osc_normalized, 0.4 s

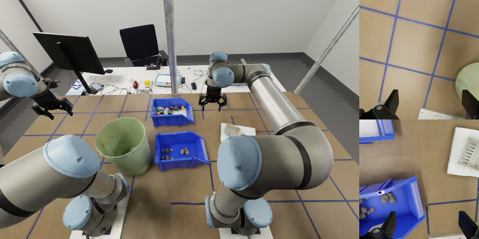R 487 -242 307, -15 0 -99, -9 -100 2, 88. L 398 544 380, 0 0 -100, 25 -97 0, 88. Camera -100 -70 917, 65 2 -76, -1 -100 -3

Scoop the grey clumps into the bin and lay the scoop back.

[0.011, -0.026, -0.031, 0.027, 0.016, 0.037, -1.00, 0.001, -0.002, -0.003, 0.000, 0.000, 0.000, -1.00]
